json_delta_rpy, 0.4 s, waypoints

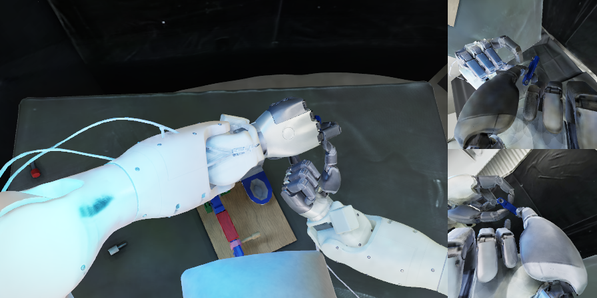R 435 -140 316, 59 -11 80, -24 -97 4, 28, tips -42 -77 198, -38 -111 197, -20 -77 98, -1 -80 91, 17 -86 81. L 444 -142 344, 41 -52 -75, 27 -71 65, 13, tips -42 87 192, -42 109 193, -20 75 101, 1 78 94, 18 84 83. Camera 176 51 1037, 33 -2 -94, -6 -100 0

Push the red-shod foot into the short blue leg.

{"right": {"position": {"x": 10.5, "y": -2.3, "z": 14.7}, "rotation": {"roll": 1.6, "pitch": -0.5, "yaw": 0.5}, "grip": 0.32, "index": {"index_x": 0.0, "index_y": 0.1, "index_z": 0.0}, "middle": {"middle_x": 0.1, "middle_y": 0.2, "middle_z": 0.2}, "ring": {"ring_x": 0.1, "ring_y": 0.1, "ring_z": 0.1}}, "left": {"position": {"x": 0.0, "y": 0.1, "z": -0.3}, "rotation": {"roll": 0.0, "pitch": -0.1, "yaw": 0.0}, "grip": 0.00, "thumb": {"thumb_x": -0.1, "thumb_y": -0.1, "thumb_z": 0.1}, "index": {"index_x": 0.0, "index_y": -0.1, "index_z": 0.0}, "ring": {"ring_x": -0.1, "ring_y": 0.1, "ring_z": -0.1}}}
